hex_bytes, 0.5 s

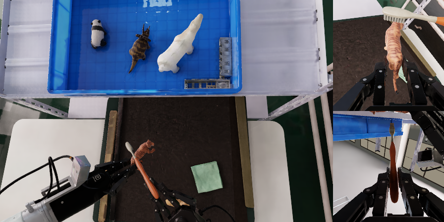R -92 533 -53, -66 -9 75, -75 14 -65, 13. L -158 637 -2, 73 48 49, 68 -47 -56, 23. Camera 895, -10 97 24, 99 10 0

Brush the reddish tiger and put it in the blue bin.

800802803800800800FFF8037FB7FD800800800FFF
